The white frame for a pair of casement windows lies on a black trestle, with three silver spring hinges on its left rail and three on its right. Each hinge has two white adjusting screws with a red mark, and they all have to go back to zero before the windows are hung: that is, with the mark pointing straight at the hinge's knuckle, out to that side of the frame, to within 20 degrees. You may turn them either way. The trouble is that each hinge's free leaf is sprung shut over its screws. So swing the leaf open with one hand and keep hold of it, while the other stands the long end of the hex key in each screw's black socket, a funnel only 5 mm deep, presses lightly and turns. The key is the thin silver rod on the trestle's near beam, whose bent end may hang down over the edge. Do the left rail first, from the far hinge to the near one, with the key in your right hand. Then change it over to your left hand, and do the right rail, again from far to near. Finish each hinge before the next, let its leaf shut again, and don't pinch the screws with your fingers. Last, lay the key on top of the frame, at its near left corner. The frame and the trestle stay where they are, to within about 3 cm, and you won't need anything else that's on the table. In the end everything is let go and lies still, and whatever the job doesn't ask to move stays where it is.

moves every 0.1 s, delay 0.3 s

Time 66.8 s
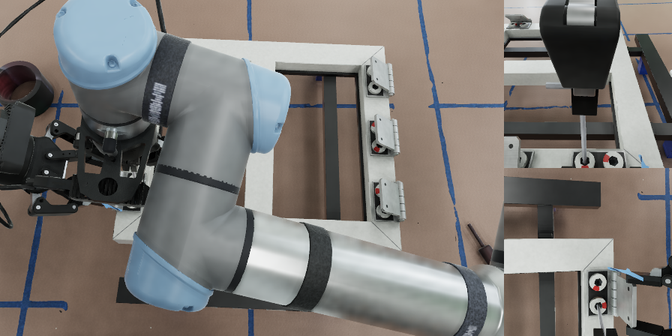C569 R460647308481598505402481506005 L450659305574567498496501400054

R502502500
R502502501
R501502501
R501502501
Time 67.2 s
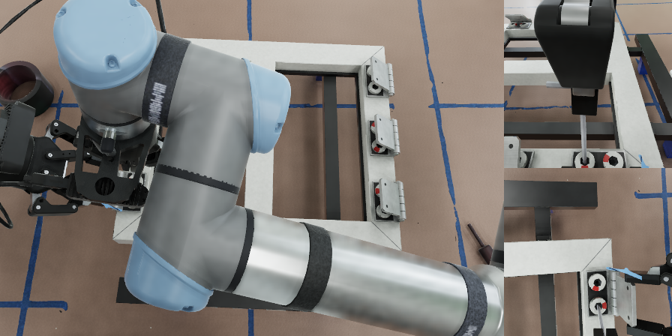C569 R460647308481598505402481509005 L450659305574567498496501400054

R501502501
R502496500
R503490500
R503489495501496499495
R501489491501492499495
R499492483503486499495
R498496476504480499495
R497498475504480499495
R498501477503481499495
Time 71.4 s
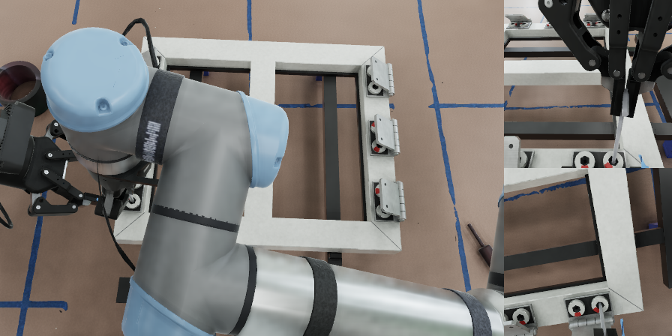C569 R459647300481598505486502401005 L450659305574567498496501400054

R501501500505473498495
R501501500502486499495
R501501500501494499495
hold
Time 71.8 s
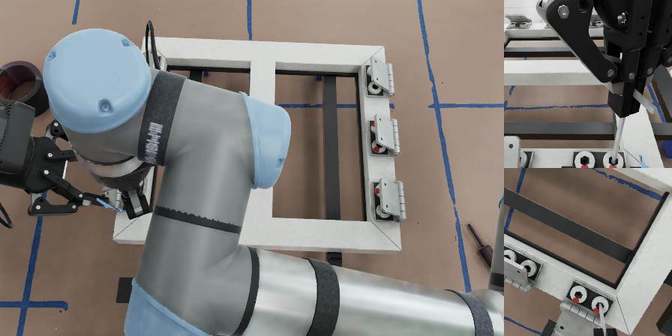C569 R459647299481598504542512410005 L450659305574567498496501400054

hold
hold
hold
R502496500
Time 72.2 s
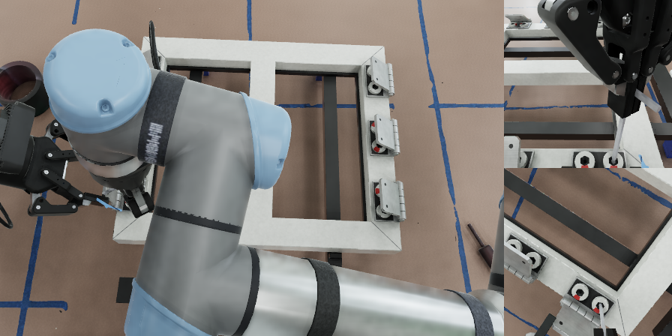C569 R459647299481598504549513414005 L450659305574567498496501400054

R503490500
R508484500498511500495
R513477500496521501495
R520469503493539502495 L503501500
R528464504490553502495 L506500500
R534461507488563503495 L513501500
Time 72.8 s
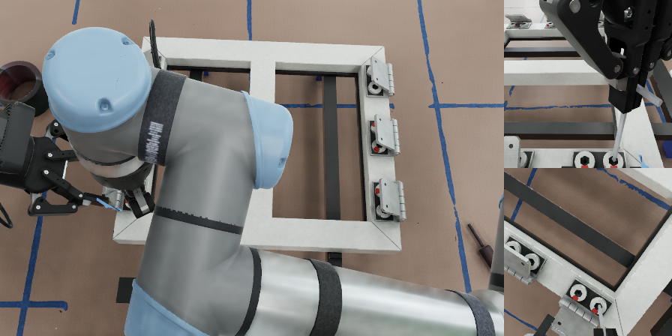C569 R460647299482598504549513414005 L450659305574567498496501400054

R537458510487570503495 L520502500
R539457512487573503495 L524505499
R541457513486574503495 L526508499
R536463512488565503495 L523510499
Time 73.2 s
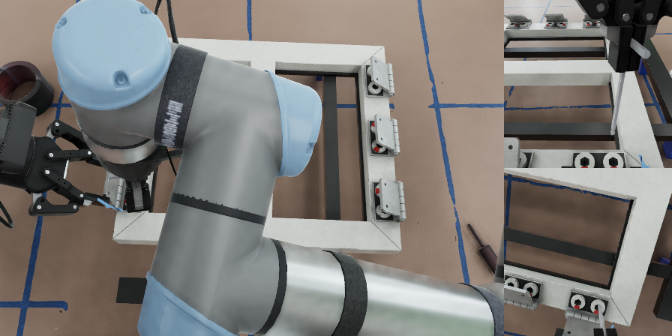C569 R466638300482598504511506401005 L451659305574567497496500400054

R531468511490555502495 L519511500
R522478508493538501495 L513509500
R514486505496524501495 L508506500
R508493503498513500495 L505504500
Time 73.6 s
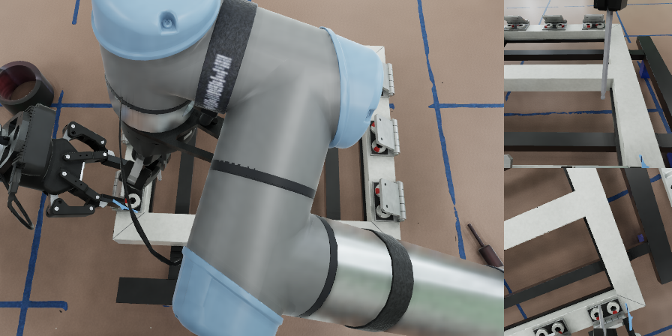C569 R474629302482598504459496409005 L455660305574567497496500400054

R504496502499506500495 L503503500
R503498501499503500495 L502502500
R502499501 L502501500
L502501500
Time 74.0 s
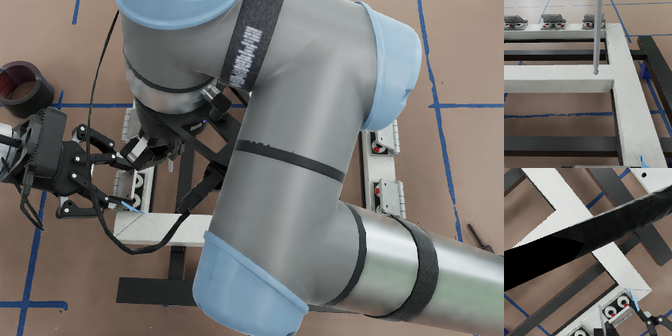C569 R479624304482598505433491426005 L458662304574567497496500400054

hold
hold
hold
hold
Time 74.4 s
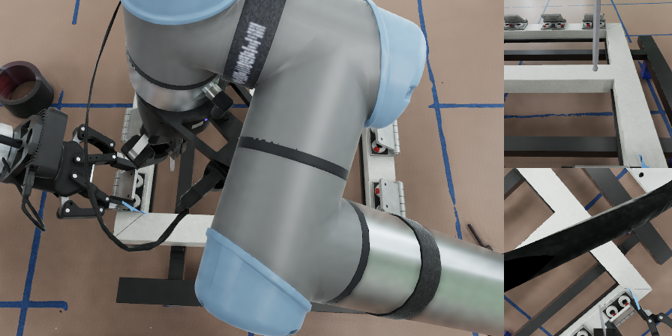C569 R479623304482598504432491428005 L458662304574567497496500400054

hold
R506498505498509503495 L501501500499500500514
R512495510496518505495 L501501500499500500512
R520491517491536510495 L491491501499500500512
R526487523487550514495 L480482501500500500512
R531485526481563517495 L469461506500499500507
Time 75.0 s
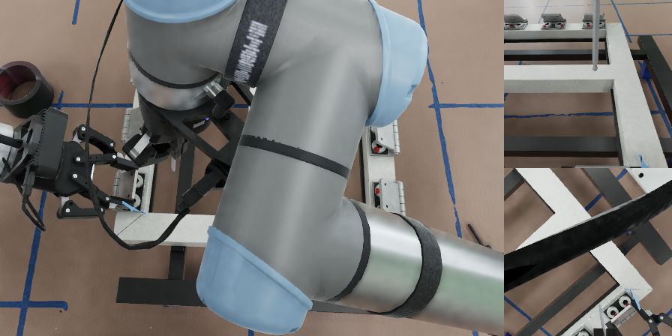C569 R480623304482598504430490429005 L458662304574567497496500400054

R533484528477572520495 L461442509
R534484528471577521495 L484428518
R534483528467579521495 L509419526500499501500
R534483527463580521495 L535416532500499502500
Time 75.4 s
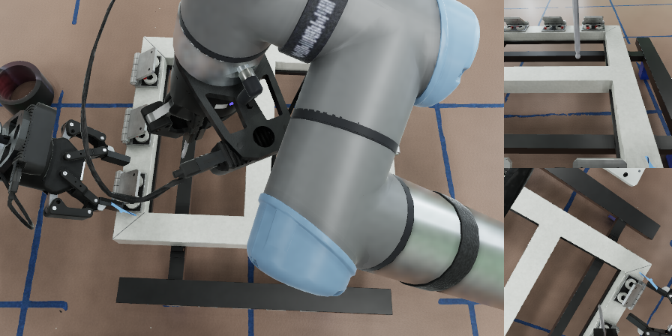C569 R486621309473596503411476461005 L455658305574567497496500400066

R535483528459580522495 L554415536500499503500
R536482528454580521495 L565415539500498504500
R538481530450580522495 L570416539500498505500
R539481530449576521495 L573416540500498505500
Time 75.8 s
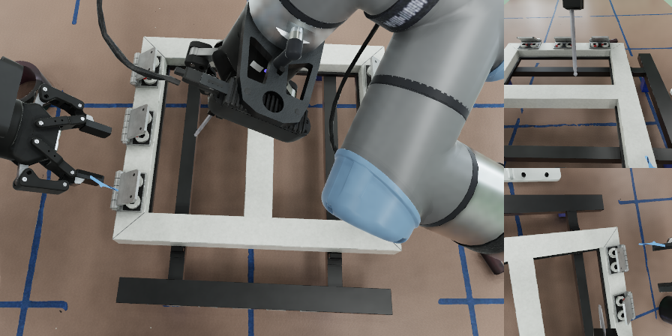C569 R493618316458591502412459526005 L455640310574568498497500400065

R541481532447572520495 L574416540500498505500
R538483529453562518495 L582434537500498504500
R535485527458552515495 L589451535500498504500
R527488520469537511495 L587486526
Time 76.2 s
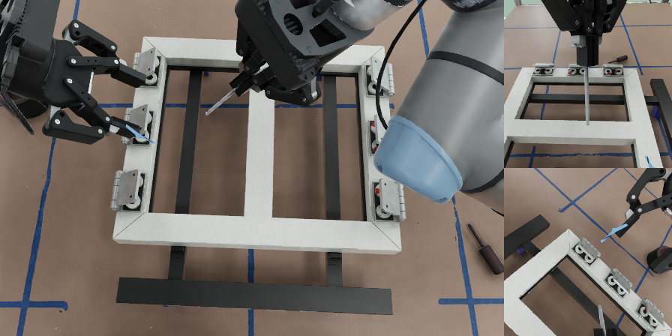C569 R499614321447585501444463574005 L469623318571570499498500400065

R519492513480524507495 L582516518
R511496507489513504495 L568531509
R505498503494506502495 L554537505
R502499502497503501495 L536528502
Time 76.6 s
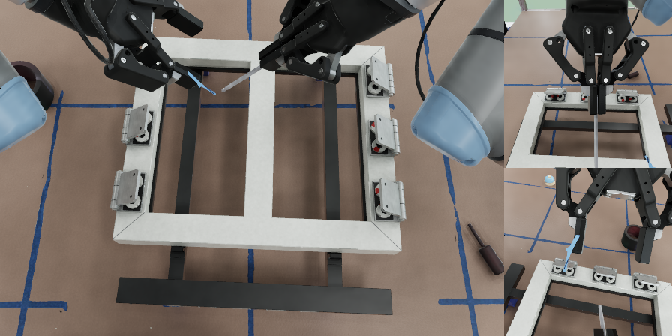C569 R508610328435576500492493599005 L491608328569573500500500400065

L523519501
L513511500
L507505500
L504503500
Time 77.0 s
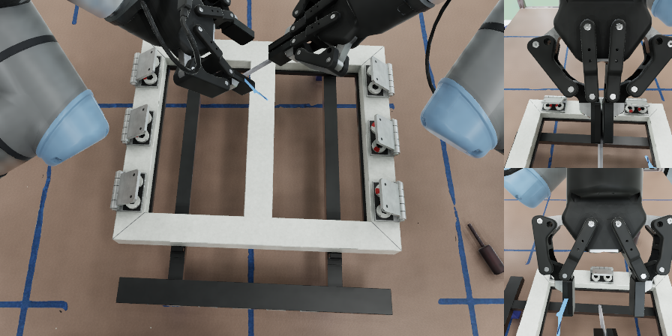C569 R510610329433575500500500600005 L505616329568573500500500400065

L503501501
hold
hold
hold
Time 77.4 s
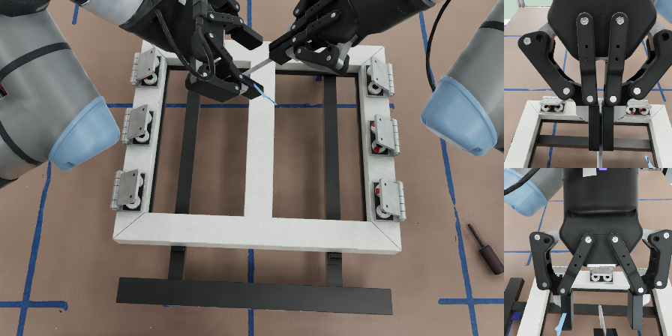C569 R510610329433574500501501600005 L507617329568573500500500400065

hold
hold
hold
L499500500500500500460
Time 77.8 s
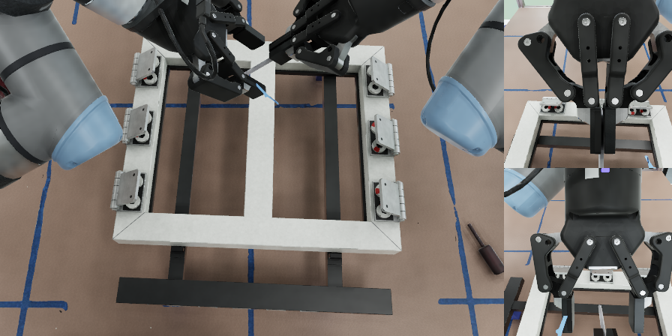C569 R510610329433575500500500600005 L507618330568573500500500400065

L499500500500500500460
L499500500500500500460
hold
L499500500500500500460
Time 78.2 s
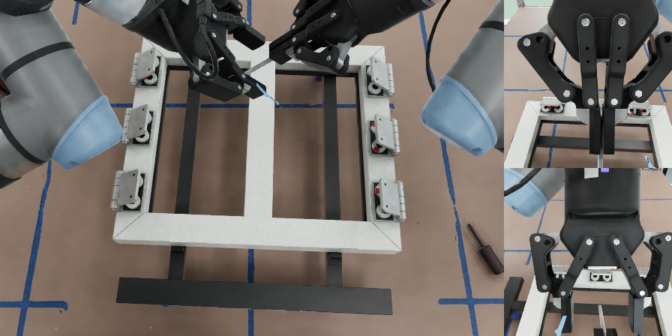C569 R510610329433575500500500600005 L507618330568573500500500400065

L499500500500500500465
L499500501500500500474
L499500501500500500475
L499499501500500500489
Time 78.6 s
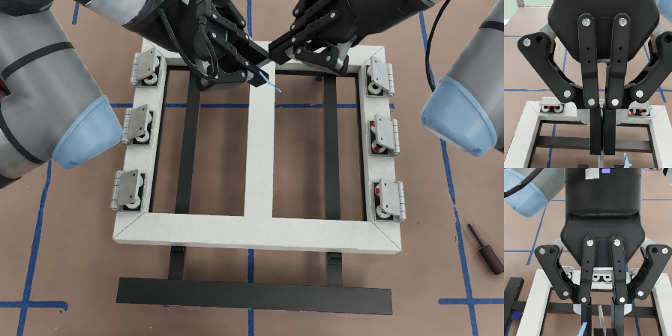C569 R510610329433575500500500600005 L507618329568573500500500400025

L500499501500500500495
L500500501500500500495
R501501500500500500530 L500500501500500500495
R501501500500500500530
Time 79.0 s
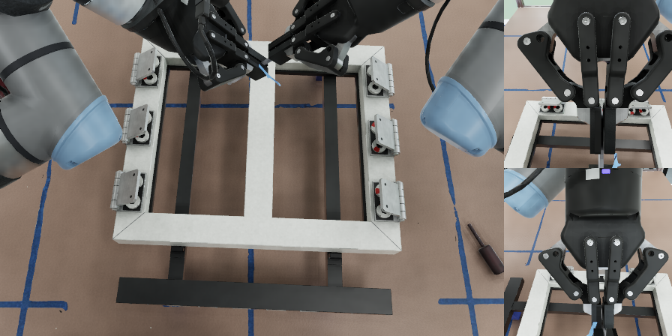C569 R510609329433575500500500600005 L507618329568573500500500400005

R501501500500500500530
R501501500500500500530
R501501500500500500523
R501501500500500500508
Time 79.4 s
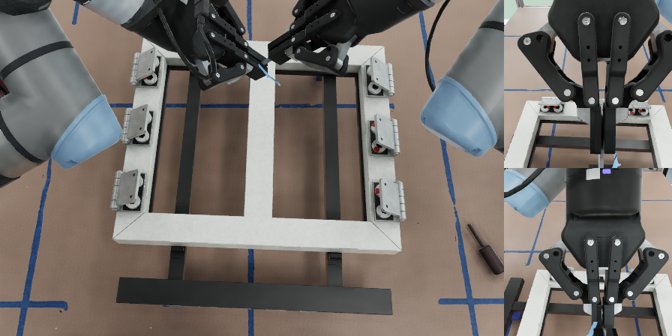C569 R510609329433574500500500600009 L507617329568573500500500400005

hold
hold
hold
hold
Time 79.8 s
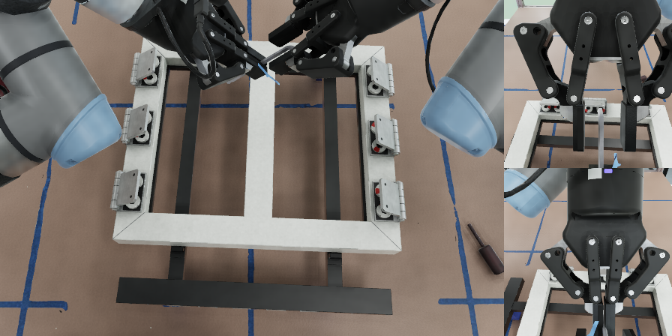C569 R510609329433574500500500600035 L507618330568573500500500400005

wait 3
R506493500
R512486500500500501500
R520483500500500509500 L501496499500500493495
R526482501500500516500 L501492499500500487495
R518499501500500524500 L501488499500500476495
R509516501500500530500 L500485499500500468495
R494529500500500533500 L500482500500500461495
R481537499500500535500 L499480500499500456495
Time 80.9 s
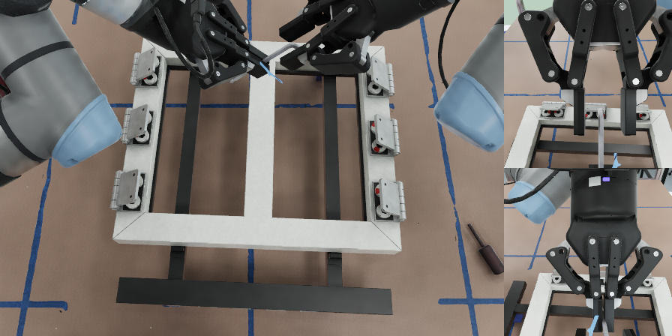C569 R513606329429570500500500600035 L508616330572570500500500400005

R469535498500500530500 L498481498499501460495
R460531498500500525500 L497483497499501465495
R460522498500500517500 L497487497499501475495
R462516499500500510500 L498491498499501484495
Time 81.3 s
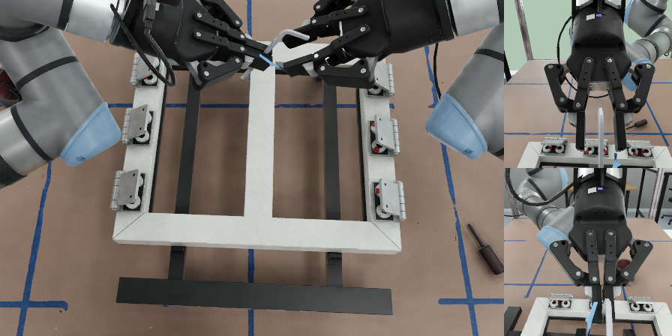C569 R513612330413550500500500600035 L509612330589545501500501400005

R473510499500500506500 L498495499500500491495
R482506500 L499498499500500496495
R490503500
R494501500
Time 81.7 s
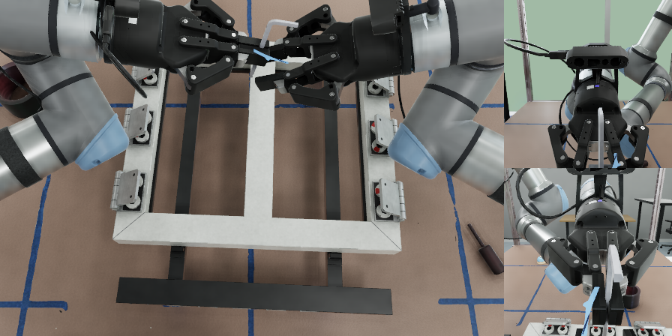C569 R504618329406535500500500600035 L508609329597523500500500400005

R497500500
R498499500
hold
hold
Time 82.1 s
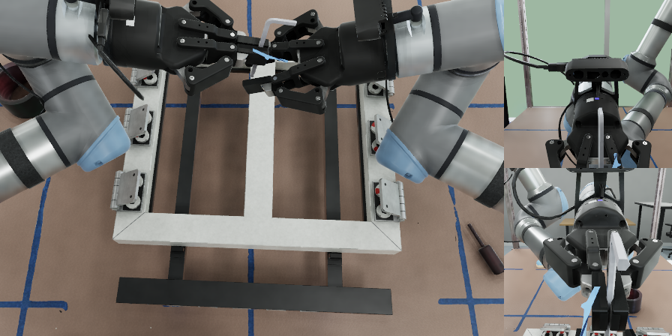C569 R501619329406533500500500600035 L508608329598521500500500400005

hold
hold
hold
hold
hold
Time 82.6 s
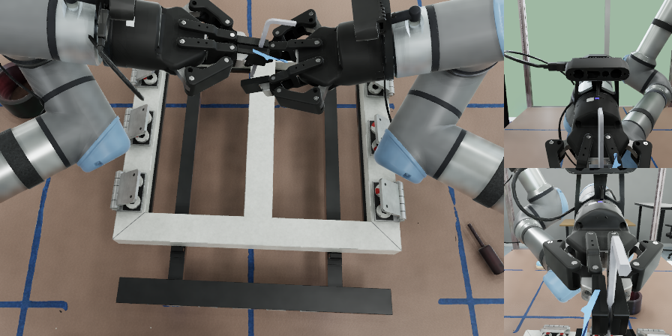C569 R500619329405533500500500600035 L508608329598521500500500400005

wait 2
R500500501500500500465
R500500501500500500465
R500500501500500500465
hold
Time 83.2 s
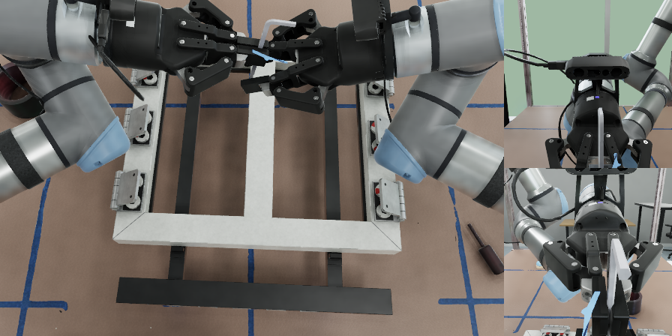C569 R500619329405533500500500600035 L508609329598521500500500400005

R500500501500500500474
R500500501500500500488
R500500501500500500495
R500500501500500500495
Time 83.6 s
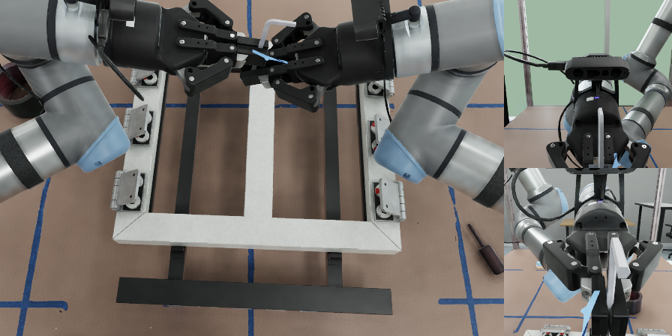C569 R500619329405533500500500600009 L508609329598521500500500400005

R500500501500500500495
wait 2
L500500500500500500530
L500500500500500500530
L500500500500500500530
L500500500500500500530
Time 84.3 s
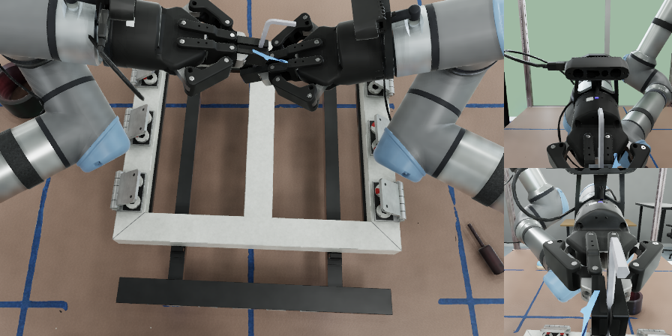C569 R500619329405533500500500600005 L508609329598521500500500400005

L500500501500500500517
hold
hold
hold
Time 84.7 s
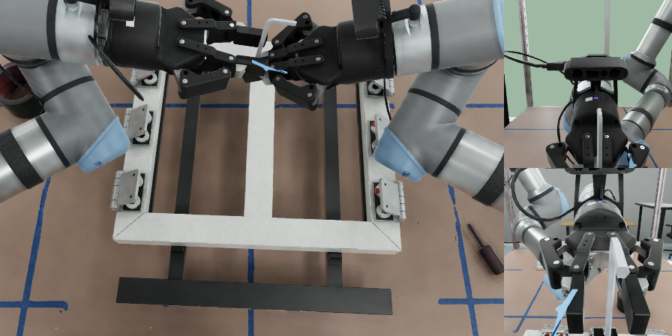C569 R500619329405533500500500600005 L508608329598521500500500400034

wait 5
R502501499500500498495 L502498500500500507500
R505502499500500496495 L503497499500500514500
R507503499500500494495 L504495499500500525500
R510505500500500492495 L503494499500500534500
R511504501500500491495 L502494499500500541500
R511505501500500490495 L500494498500500545500
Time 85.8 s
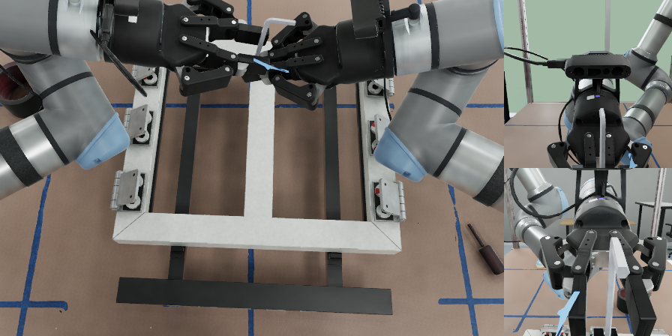C569 R500619329406534500500500600005 L509608330597526500500500400035

R511504501500500489495 L498493497500501546500
R511504501500500489495 L497492496500501547500
R511504501500500489495 L495492496499501549500
R511504501500500489495 L494492495499501551500
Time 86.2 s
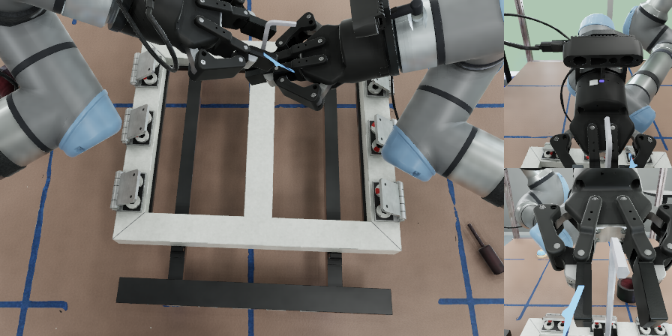C569 R502620329408540500500500600005 L510607330584554501501500400035

R512505501500500489495 L493491495499501554500
R513505501500500489495 L492490494499501557500
R512505501500500490495 L492491492499501553500
R511504501500500492495 L492490490499502549500
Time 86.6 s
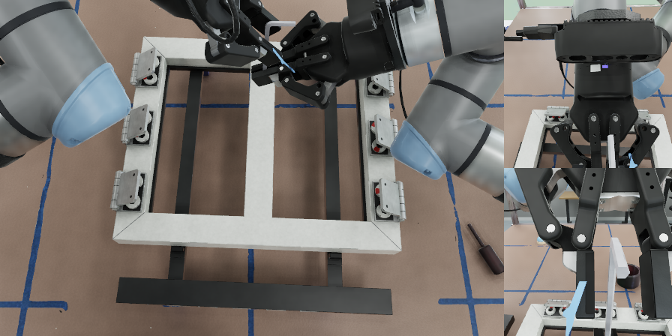C569 R504621329412547500500500600005 L511606331566575501501500400035

R508503501500500494495 L491491490499502538500
R506502502500500496495 L491492490499502527500
R504501502 L494494492499502515500
R503501502 L497497494499501508500
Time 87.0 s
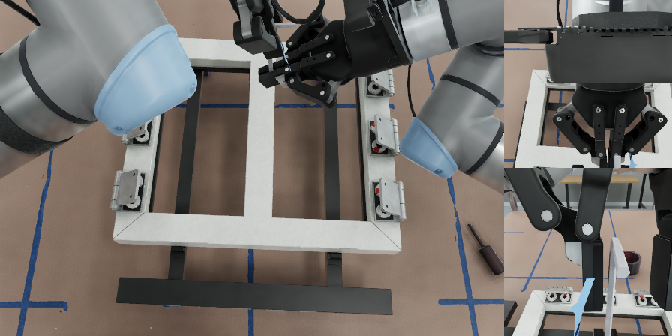C569 R507622329416555500500500600005 L511605332535594501501501400035

R502500501 L499499496499501504500
R502500501 L500501497
L500501498
hold
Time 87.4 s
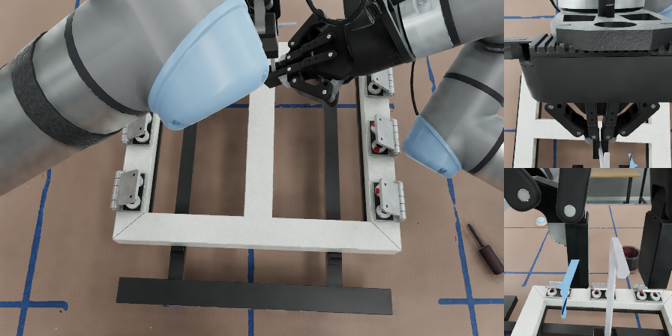C569 R508622329418557500500500600005 L508603330513599500500500400035

hold
hold
hold
hold
